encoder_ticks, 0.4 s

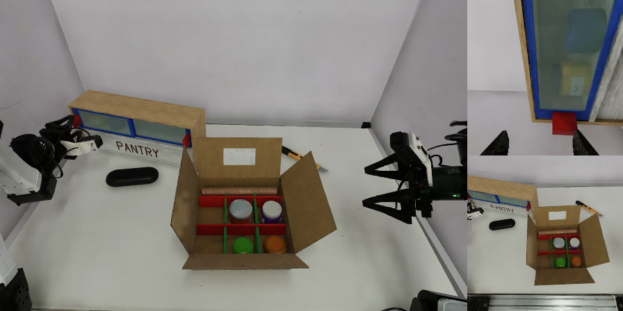R joints -11 56 58 -72 -64 -69, 190 -279 274, 30 85 -42, -94 33 0, 85. L joints 13 118 45 77 19 89, 502 462 159, 99 -10 6, 6 1 -100, 57. Camera -183 -18 678, 74 0 -67, 2 -100 2
1927,2685,2703,1229,1324,1266,85,2200,3393,2555,2925,2269,3066,57

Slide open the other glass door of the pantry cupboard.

1927,2685,2703,1229,1324,1266,86,2214,3423,2577,2902,2210,3060,58
